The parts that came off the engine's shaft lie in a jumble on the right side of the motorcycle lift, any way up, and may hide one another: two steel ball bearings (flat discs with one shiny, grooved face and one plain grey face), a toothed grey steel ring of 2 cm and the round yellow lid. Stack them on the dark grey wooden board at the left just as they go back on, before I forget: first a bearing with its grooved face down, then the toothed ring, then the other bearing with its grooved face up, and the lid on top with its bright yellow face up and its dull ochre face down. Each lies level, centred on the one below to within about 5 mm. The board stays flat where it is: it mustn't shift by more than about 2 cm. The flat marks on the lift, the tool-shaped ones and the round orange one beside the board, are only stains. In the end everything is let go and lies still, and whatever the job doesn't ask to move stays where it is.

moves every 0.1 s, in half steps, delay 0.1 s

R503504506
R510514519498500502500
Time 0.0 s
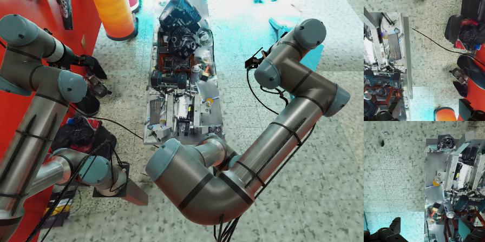C562 R589650394498589545400499499088 L407648391500589547400501498087

R522532540494500503500
R533556567490500505500
R542584596485500506500
R545616624481500508500
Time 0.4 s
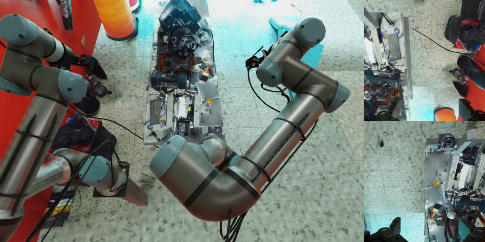C562 R592654399497590543400497499088 L407648391500589547400501498087

R540652647477500508500
R530688666475500507500
R518654633481500506500
R503684638478498504500
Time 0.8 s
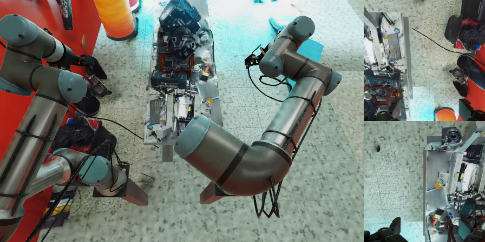C562 R597675418494594533400493499088 L407648391500589547400501498087

R485714640476498503500
R483676610480498502500
R464716616478498500500
R443748613476500499500
